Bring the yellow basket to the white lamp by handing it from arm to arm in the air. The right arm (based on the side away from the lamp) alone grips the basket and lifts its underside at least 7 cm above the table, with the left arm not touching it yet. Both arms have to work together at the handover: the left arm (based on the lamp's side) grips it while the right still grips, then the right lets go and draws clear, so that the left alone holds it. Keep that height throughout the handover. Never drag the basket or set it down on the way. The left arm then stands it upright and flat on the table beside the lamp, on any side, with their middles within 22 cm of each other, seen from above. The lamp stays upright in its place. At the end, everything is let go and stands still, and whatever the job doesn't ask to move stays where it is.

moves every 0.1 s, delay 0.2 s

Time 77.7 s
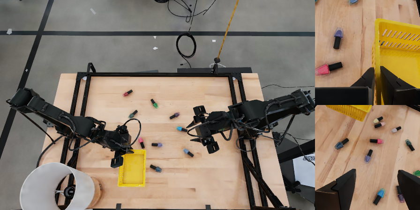C565 R531692305432574498471476593046 L471721289563575480496477403004

L494541491500506500497
L496537494500504501497
L499531498
L500526499
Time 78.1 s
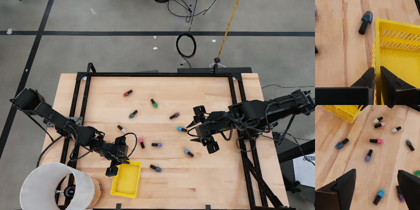C565 R531692305432574498471476593046 L466737282560575472486476404004

L500519500
L500514500
L500507500
L500503500
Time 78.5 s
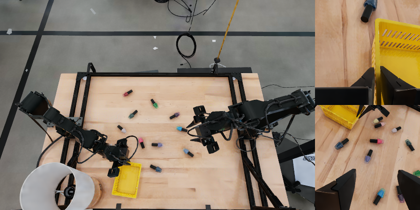C565 R531692305432574498471476593046 L466746282560575471485475404004

L499502501
L499502501
L499502501
L499503501
L499502500
L499502501
hold
L499502501
L499502500501500500522
L499502501501500500522
L499502501501500500517
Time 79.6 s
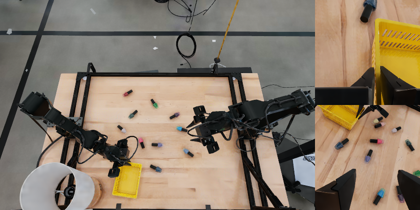C565 R531692305432574498471476593046 L466746282560574471485475404006

hold
hold
hold
hold
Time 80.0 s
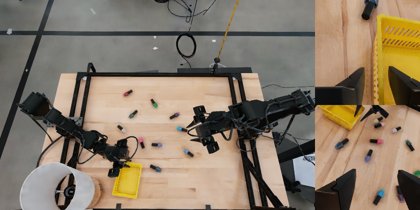C565 R531692305432574498471476593046 L466747282560575472485476404025

L495489502500500500521
L490479506500500500521
L489460507500500500512
L490446507
L500441500
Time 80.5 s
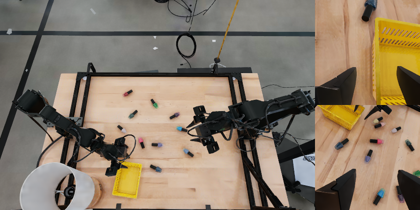C565 R531692305432574498471476593046 L463741283560575472485476404045

L509444494
L512457492
L510471493
L505488496
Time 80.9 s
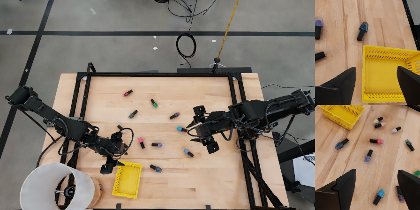C565 R531692305432574498471476593046 L464720283560575472485476404045

L502496499
hold
hold
hold
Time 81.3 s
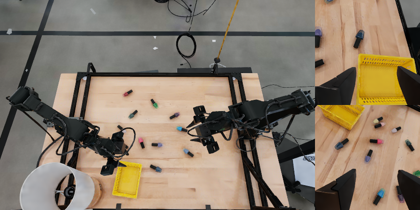C565 R531692305432574498471476593046 L466715281560575472485476404045

hold
hold
hold
hold
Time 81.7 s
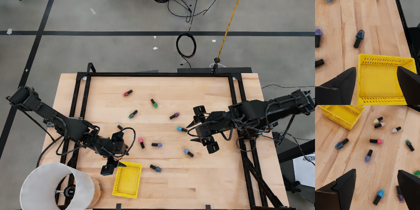C565 R531692305432574498471476593046 L466715281560575472485476404045

hold
hold
hold
hold
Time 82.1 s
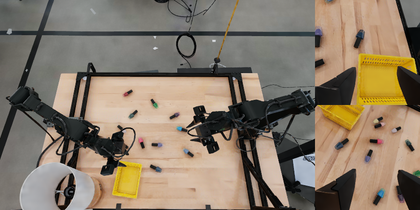C565 R531692305432574498471476593046 L466715281560575472485476404045

hold
hold
hold
hold
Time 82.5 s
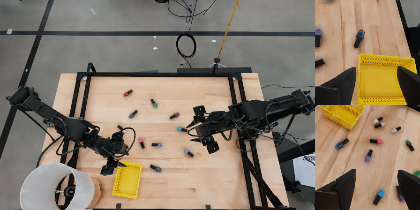C565 R531692305432574498471476593046 L466715281560575472485476404045

done
